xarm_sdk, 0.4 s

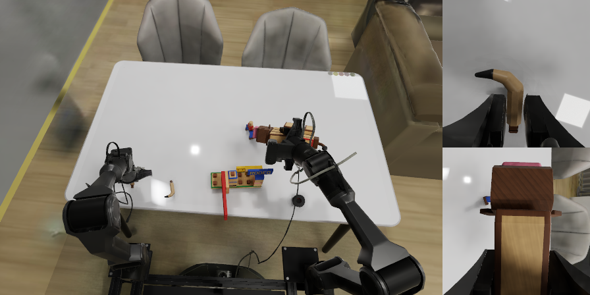R 358 -147 261, 74 24 -63, 65 -4 76, 31. L 276 373 44, 18 15 -97, 22 -97 -11, 13. Camera -101 13 960, 51 4 -86, 7 -100 0
right.set_servo_cartesian([358.2, -146.9, 261.3, 129.6, -10.7, 98.9])
right.set_gripper_position(278)
left.set_servo_cartesian([276.2, 372.5, 43.5, -173.4, -11.8, 11.5])
left.set_gripper_position(116)

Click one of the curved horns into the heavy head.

right.set_servo_cartesian([394.4, -102.1, 303.2, 109.0, -12.6, 108.9])
right.set_gripper_position(0)
left.set_servo_cartesian([301.7, 372.8, 62.8, -164.0, -18.5, -10.4])
left.set_gripper_position(0)
